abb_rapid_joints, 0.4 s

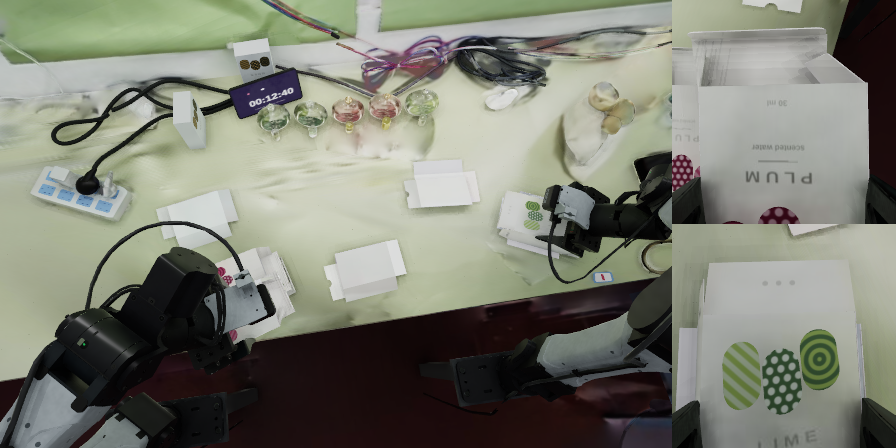R joints -44 99 58 -51 -34 -113, 266 -435 50, 37 43 -82, 89 -41 18, 75. L joints -41 60 55 -64 10 29, 147 142 163, 14 -37 -92, -95 -31 -2, 76. Camera 62 3 809, 31 -4 -95, -14 -99 0
T_ROB_R: MoveAbsJ [-43.9,99.4,57.9,-50.8,-34.4,-112.8], vmax, fine, tool0;
T_ROB_R: g_MoveTo 75.5;
T_ROB_L: MoveAbsJ [-41.4,59.5,54.6,-64.1,10.5,29.1], vmax, fine, tool0;
T_ROB_L: g_MoveTo 76.1;

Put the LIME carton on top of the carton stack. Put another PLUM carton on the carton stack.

T_ROB_R: g_MoveTo 73.3;
T_ROB_L: MoveAbsJ [-29.0,69.5,59.3,-62.0,15.6,43.5], vmax, fine, tool0;
T_ROB_L: g_MoveTo 73.7;
